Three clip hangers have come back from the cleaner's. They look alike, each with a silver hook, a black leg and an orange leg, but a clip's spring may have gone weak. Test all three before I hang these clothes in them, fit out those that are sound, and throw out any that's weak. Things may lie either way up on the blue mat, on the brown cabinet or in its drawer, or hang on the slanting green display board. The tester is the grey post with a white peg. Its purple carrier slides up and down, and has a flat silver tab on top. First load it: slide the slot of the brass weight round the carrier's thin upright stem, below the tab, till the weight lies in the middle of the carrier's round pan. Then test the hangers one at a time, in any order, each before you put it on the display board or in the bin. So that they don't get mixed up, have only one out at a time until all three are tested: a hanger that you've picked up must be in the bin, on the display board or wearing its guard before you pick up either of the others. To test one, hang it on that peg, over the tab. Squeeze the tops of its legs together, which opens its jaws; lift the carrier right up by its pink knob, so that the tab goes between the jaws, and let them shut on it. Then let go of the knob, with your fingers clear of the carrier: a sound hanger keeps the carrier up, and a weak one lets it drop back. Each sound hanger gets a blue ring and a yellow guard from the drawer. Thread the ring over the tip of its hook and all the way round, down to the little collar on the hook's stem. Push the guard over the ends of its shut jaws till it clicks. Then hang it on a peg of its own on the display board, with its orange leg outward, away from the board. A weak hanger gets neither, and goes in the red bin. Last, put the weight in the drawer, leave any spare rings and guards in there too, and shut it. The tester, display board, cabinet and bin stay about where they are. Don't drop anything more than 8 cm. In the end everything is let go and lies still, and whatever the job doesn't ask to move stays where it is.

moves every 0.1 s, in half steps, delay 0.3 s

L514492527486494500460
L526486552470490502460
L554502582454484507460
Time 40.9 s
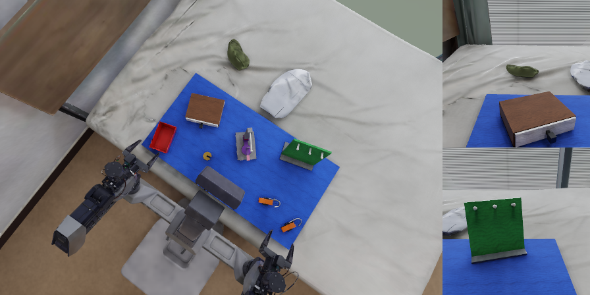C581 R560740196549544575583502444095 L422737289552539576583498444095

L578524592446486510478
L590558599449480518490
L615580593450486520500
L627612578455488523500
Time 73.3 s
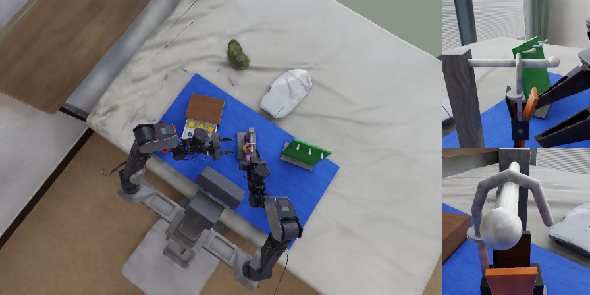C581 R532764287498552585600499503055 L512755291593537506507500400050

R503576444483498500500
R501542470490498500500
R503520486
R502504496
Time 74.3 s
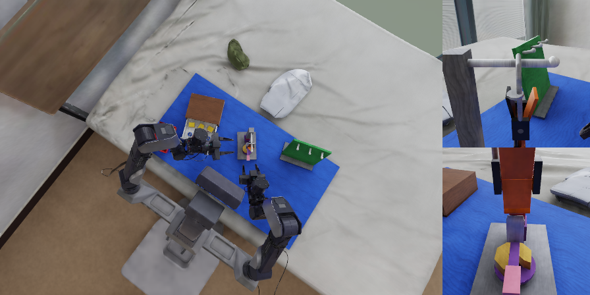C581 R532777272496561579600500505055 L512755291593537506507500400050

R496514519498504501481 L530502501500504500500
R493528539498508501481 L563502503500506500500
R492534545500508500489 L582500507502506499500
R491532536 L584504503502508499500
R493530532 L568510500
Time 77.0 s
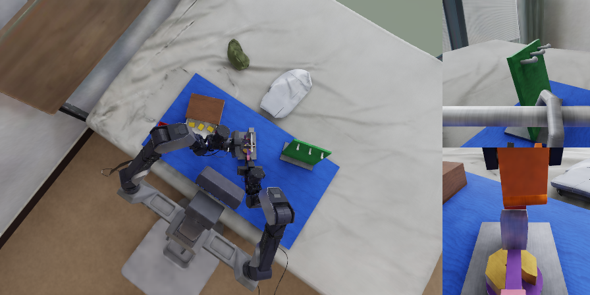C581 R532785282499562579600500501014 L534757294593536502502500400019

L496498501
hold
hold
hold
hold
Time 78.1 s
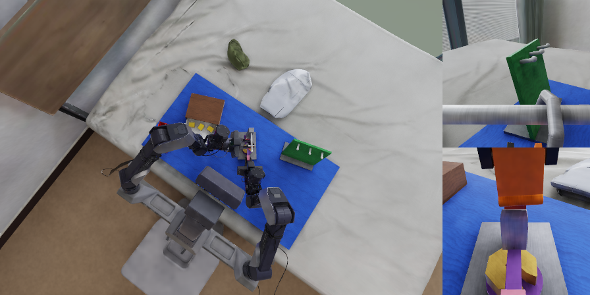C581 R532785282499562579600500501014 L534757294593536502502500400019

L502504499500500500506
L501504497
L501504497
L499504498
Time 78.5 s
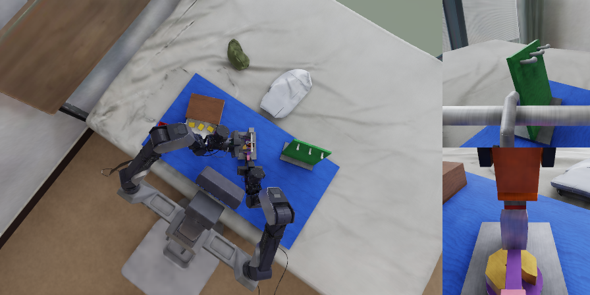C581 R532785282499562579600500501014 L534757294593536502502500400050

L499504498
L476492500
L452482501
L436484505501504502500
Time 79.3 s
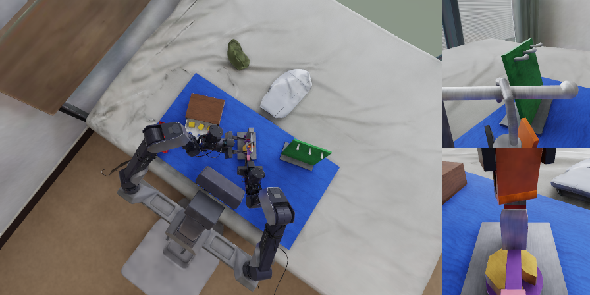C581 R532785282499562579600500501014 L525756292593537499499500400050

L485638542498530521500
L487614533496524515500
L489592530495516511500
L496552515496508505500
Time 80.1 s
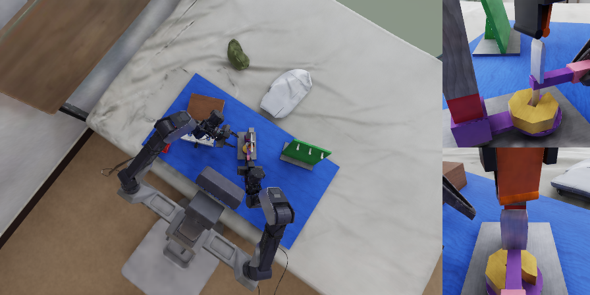C581 R532785282499562579600500501014 L517786302580553471466500406050

hold
hold
hold
hold
hold
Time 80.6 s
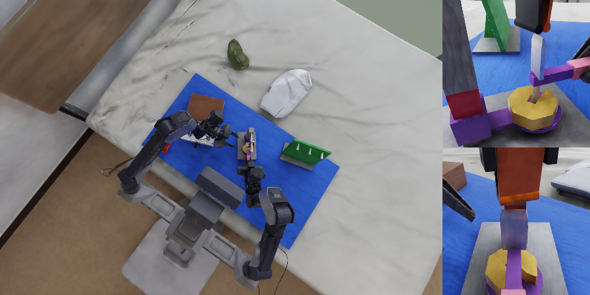C581 R532785282499562579600500501014 L517787302580553471466500406050

hold
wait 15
L500500500500500500460
L500500500500500500460
L500500500500500500463
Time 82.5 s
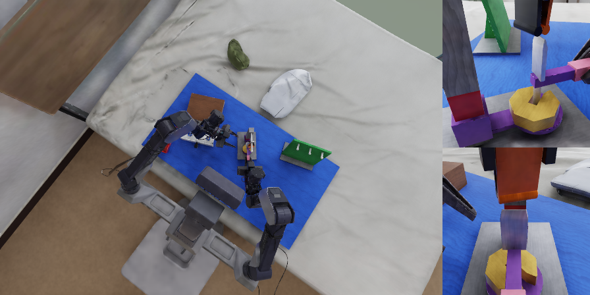C581 R532785282499562579600500501014 L517786302580553471466500406050

L500500500500500500483
hold
hold
hold
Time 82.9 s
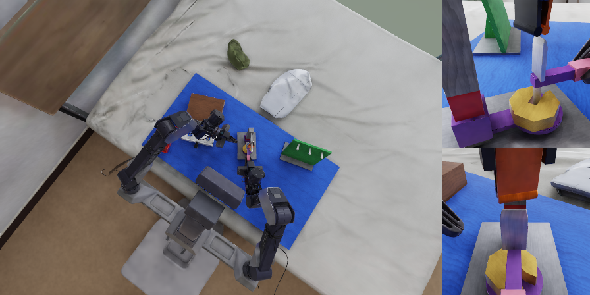C581 R532785282499562579600500501014 L517786302580553471466500406001

hold
L516506499
L531512496
L539518493
L541522489
L533518487
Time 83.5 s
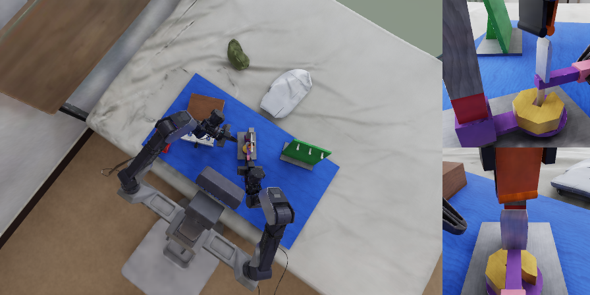C581 R532785282499562579600500501014 L519787303580552472466501406000

L523516484
L514510485
L511504488
L508502490
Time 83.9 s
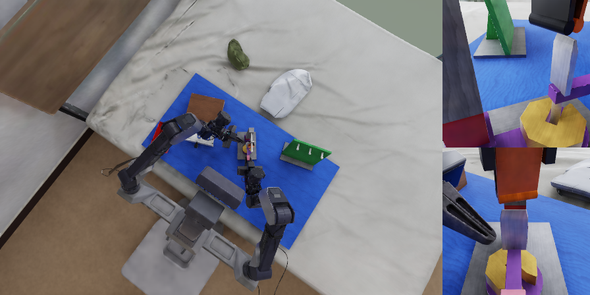C581 R532785282499562579600500501014 L526789301580552472466501406000

L508500490
L506500491
L504500492
L487494506
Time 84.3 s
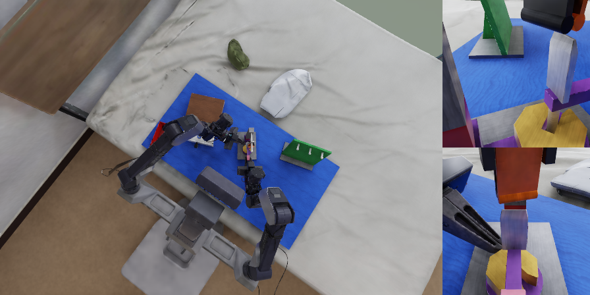C581 R532785282499562579600500501014 L528790300580553472466501406000

L472488519
L454466517500498500500
L443444515503494498500
L451406492503482491500
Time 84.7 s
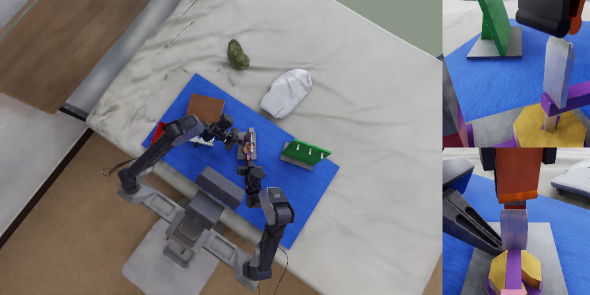C581 R532785282499562579600500501014 L528790299580552471465500406000

L463380474503468486500
L468370464499464481500
L472368456499468477500
L475396467498474480500
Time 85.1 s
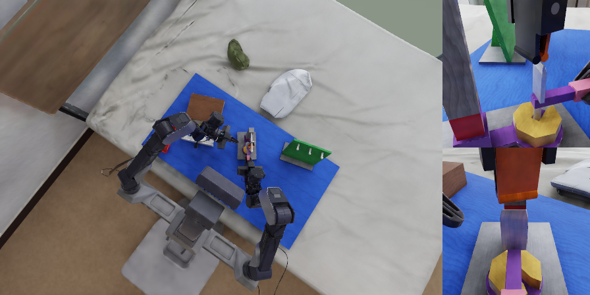C581 R532785282499562579600500501014 L518780300583551479475501403000

L481418472495480482500
L489456484496490491500
L493484490
L496496498
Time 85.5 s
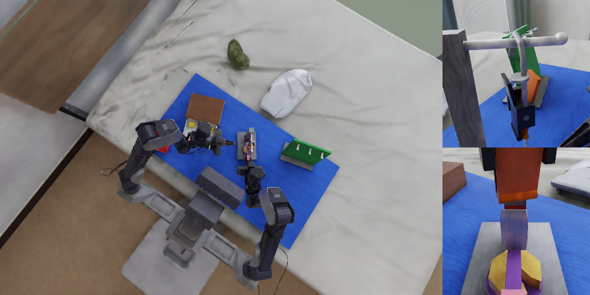C581 R532785282499562579600500501014 L513758294592539498497502400000

hold
hold
hold
hold
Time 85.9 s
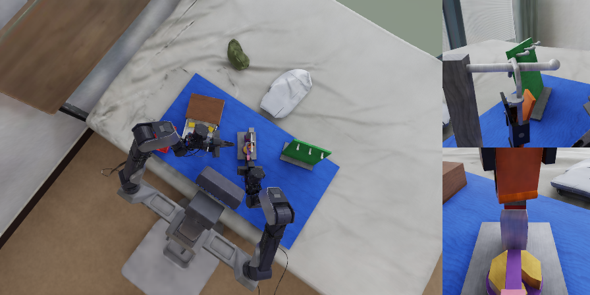C581 R532785282499562579600500501014 L513754293593536500499501400000

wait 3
L500500500500500500540
L500500500500500500540
L500500500500500500540
L500500500500498500524
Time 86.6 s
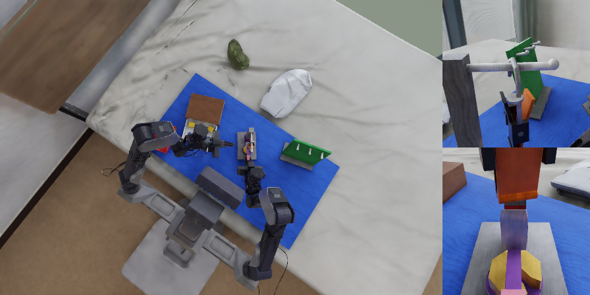C581 R532785282499562579600500501014 L512754293593536500499501400005

L500502500500500500510
hold
hold
hold
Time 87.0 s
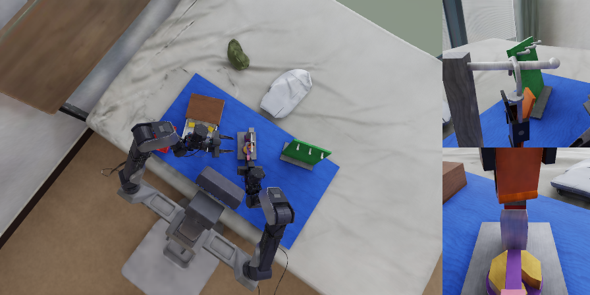C581 R532785282499562579600500501014 L512755293593537500500500400052

hold
L531502503
L561504504
L580504503
L579508502498500501500
L565510499
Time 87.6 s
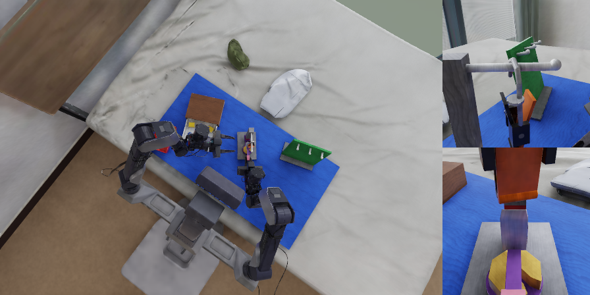C581 R532785282499562579600500501014 L515754293593537500500500400053

L549514498
L541518496
L539520497
L525514497
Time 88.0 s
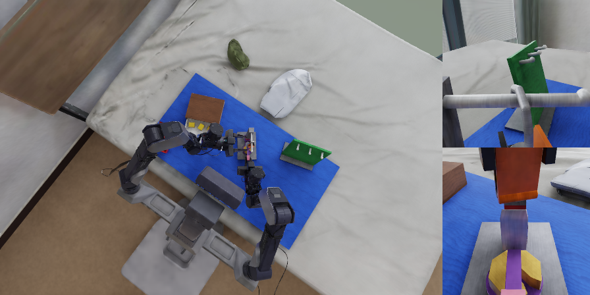C581 R532785282499562579600500501014 L527755294593536500500500400053

L511508498
L502504499
hold
hold
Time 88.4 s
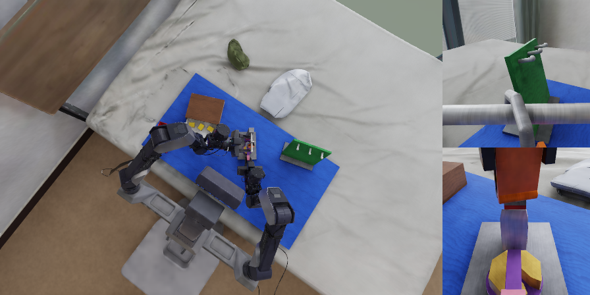C581 R532785282499562579600500501014 L534758294593537500500500400053

L499500496500500500460
L498498494500500500460
L498498494500500500460
L497500495500500500478
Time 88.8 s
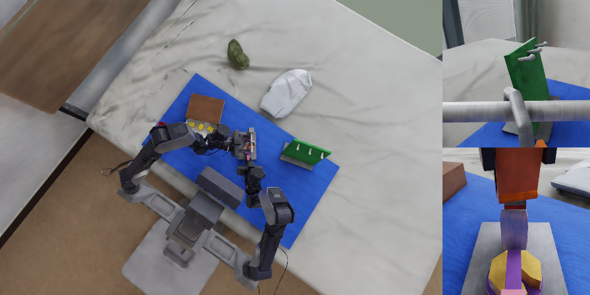C581 R532785282499562579600500501014 L534758294593537500500500400047

L498498497498500501482
L498496497498500501482
L499498496498500501482
hold
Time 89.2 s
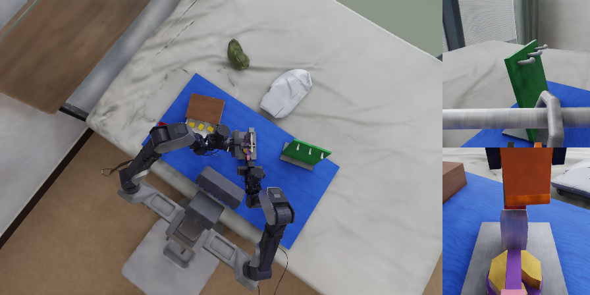C581 R532785282499562579600500501014 L534757294593536500500500400019

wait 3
R498488501 L500504500
R499476503 L500510500
R498470501 L498510501
R497468499 L498508501
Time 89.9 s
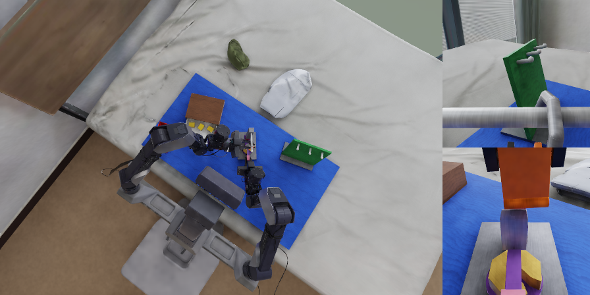C581 R532785282499562579600500501014 L534757293593537500500500400019

R499462503 L497506499
R499460503 L497506499
R498468504 L498506501
R498476504 L498506501
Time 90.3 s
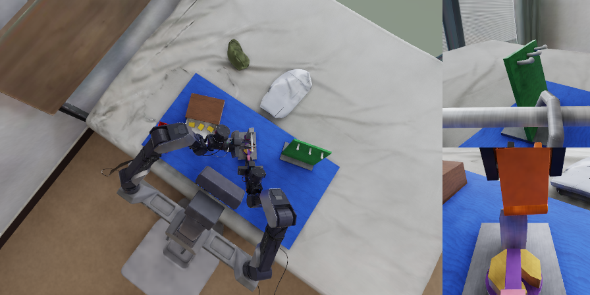C581 R532783282499563578600500502014 L534757293593536500500500400019

R498484501 L498506501
R498486501 L500506500
R497486502 L500506500
R497484502 L500506500
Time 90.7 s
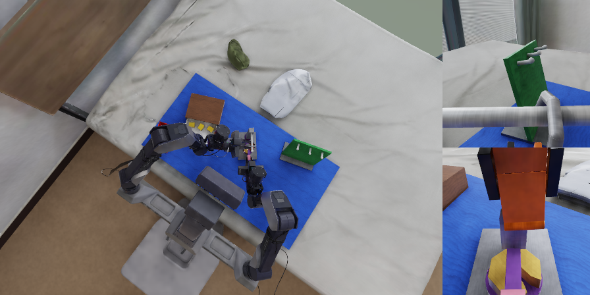C581 R532781282499563577600500502014 L534757293593536500501500400019

R498486501 L498506501
R497486502 L498506501
R497486502 L498504501
R497486502 L499504498
R497486502 L499504498
R497486502 L499504498
R497486502 L498506501
R498486501 L498504501
R498490501 L500504500
R499492503 L499504498
R499494503 L499504498
R498494501 L499504498
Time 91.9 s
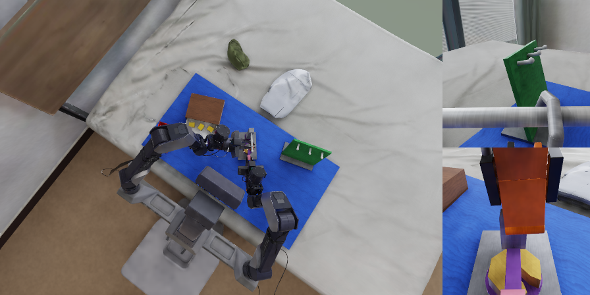C581 R532780282499563578600500501014 L534757293593536500501500400019

R498494501 L500504500
R499494503 L498504501
R499494503 L498504501
R498494501 L499504498
R498496501 L499504498
R498496501 L499504498
R498494501 L499504498
R498496501 L500504500
R498496501 L499504498500500500534
R499496503 L498504494500500500534
R498496501 L499502496500500500527
R498496501 L502496499502500499507
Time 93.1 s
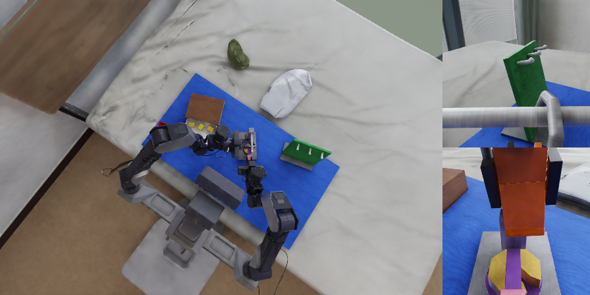C581 R532780282499563578600500501014 L534757293593536500500500400022

R499498503 L503494501
R499502503 L503494501
L503494501
L503494501
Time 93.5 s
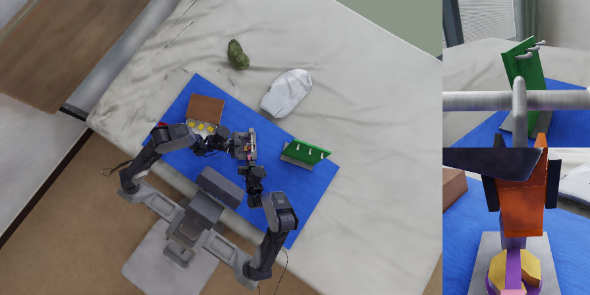C581 R532780282499563578600500501014 L534759292593537500500499400052

L501494502
L501496502
L501496502
L501496502
L501496502
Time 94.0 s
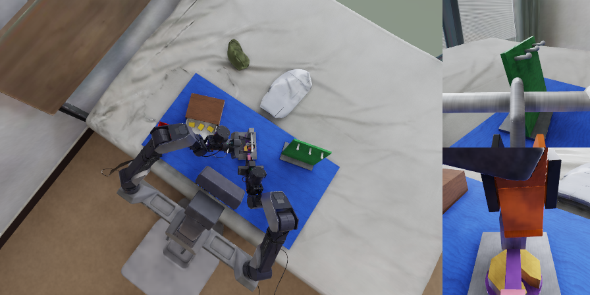C581 R532780282499563578600500501014 L534758292593537500500499400052

L501496502
L501496502
hold
R500500500501502502527
R500500500500502500527
R499502498500500500521
R497506495
R497508495
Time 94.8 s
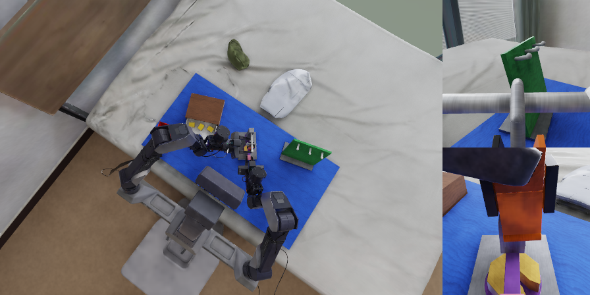C581 R532779283500561579600500500028 L534758292593537500500499400052

R498508494
R497506492
R497508492
R498508494
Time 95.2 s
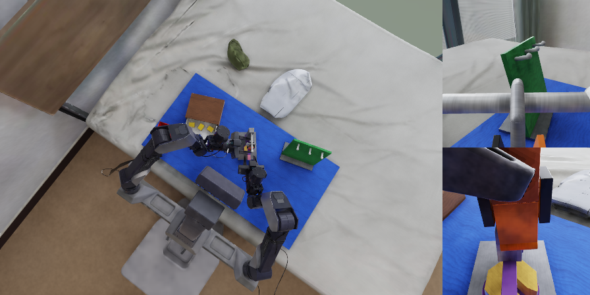C581 R533778283500560580600500499040 L534758292593537500500499400052

R497494478
R497480461
R495472447
R496462449
R495468447
R496472449
R496484466
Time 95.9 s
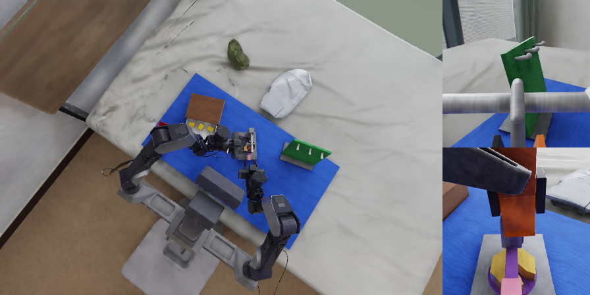C581 R532776278500561579600500500040 L534758292593537500500499400052

R496494483
R495502493
R494504492
R494504492
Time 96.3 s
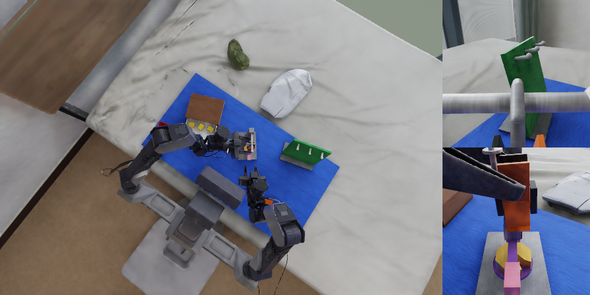C581 R532771270500561580600500500040 L534758292593537500500499400052

R497506492
R497506492
R497506492
R497506492
R497506492
R497506492
R497506492
R497506492
R496488515509498499518 L500498507488500501460
R495466542522498500518 L499496513476500500460
R495460552526498499510 L499496513483498500462
R495464552526498499500 L500500510494498502480
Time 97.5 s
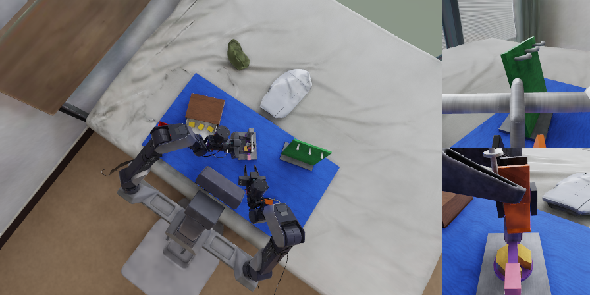C581 R532770271500559580600500500043 L534758292593537499500498400045

R493484529514498500500 L499500503498500501482
R494502509 L499498503498500501482
R494508499 L499496503500500500482
R494506499 L501492504
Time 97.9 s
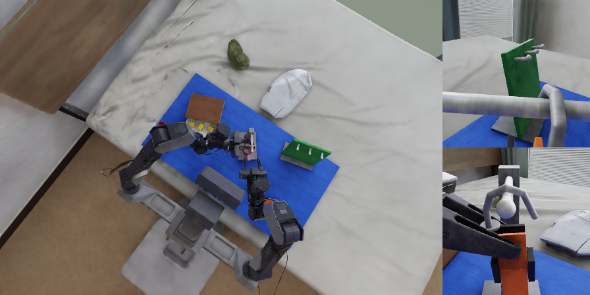C581 R533761280501544590600500499057 L534758293593537496499489401019

R494506499 L501492504
R494506499 L501494504
R496504501 L501494504
R497502499 L501494504
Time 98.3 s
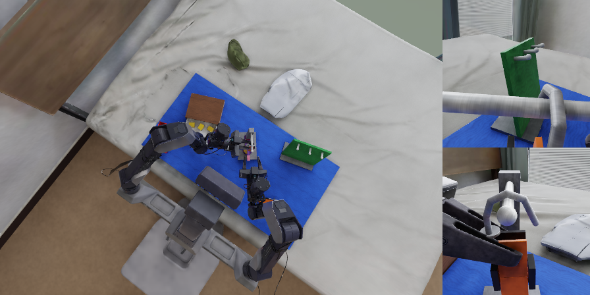C581 R533761280501543590600500499057 L534758292593537495499489401019

L502494503
L501494504
L501496502
L499496503
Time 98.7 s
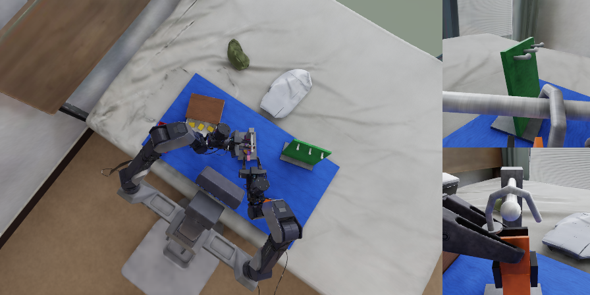C581 R532761280500544590600500500057 L534758292593538495499489401019

L501496502
L501496502
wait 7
R503506529507500495500
R505512557513500491500
R506522559512500492500
R508530543504500495500
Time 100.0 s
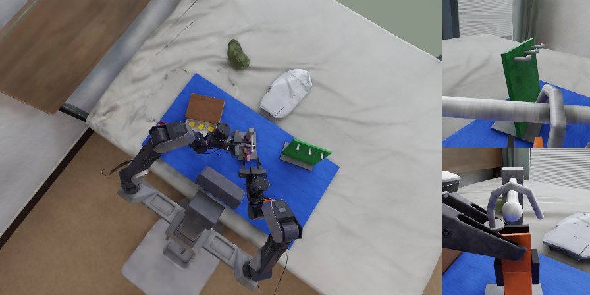C581 R532761281500543590600499500057 L534757293593537495499489401019

R513528537
R515520536
R513514523
R513510508
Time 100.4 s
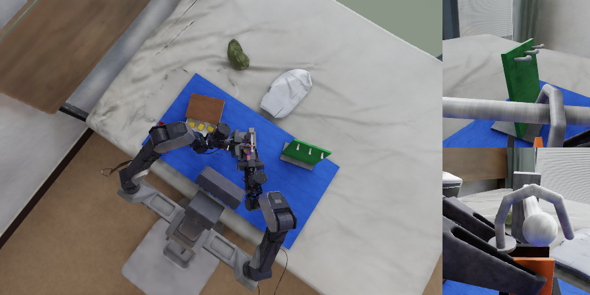C581 R530763291499537593600495502057 L534757293593537495499489401019

R513506501
R513504501
R513504501
R513504501
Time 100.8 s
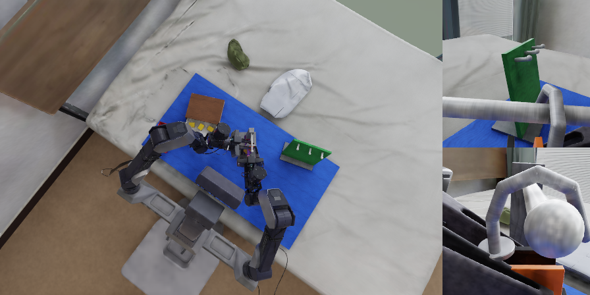C581 R530765294500537593600495502057 L534757293593537495499489401019

R513504501
R513504501
R508502502
R506500501
R504500502
hold
R503500501500502500460
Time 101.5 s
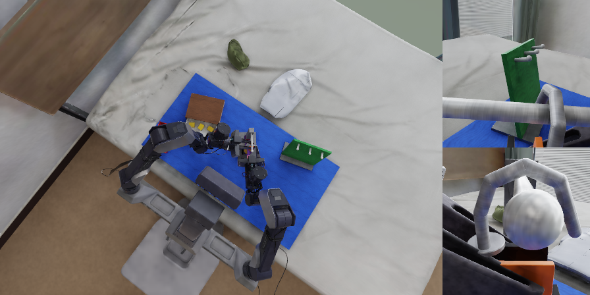C581 R532765294500537593600495502057 L534757293593537495499489401019

R503502501500502500460
R500502500500500500460
R494500499500498500464
R494500499500498500464
R494500499500498500464
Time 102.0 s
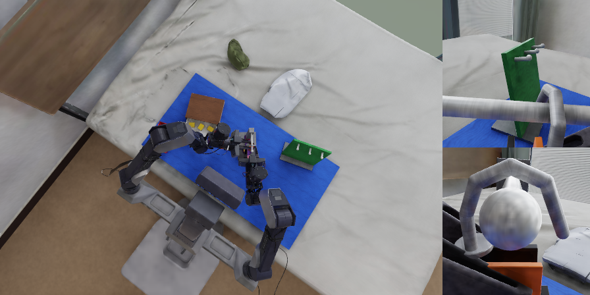C581 R533765294502537593600494500037 L534757293593537495499489401019

R494500499
R494500499
R494502499
R496500501
R496500501
R496502501
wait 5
L500500500500500500534
L500500500500500500534
L499502503500498500527
R502502496 L498504504498498501507
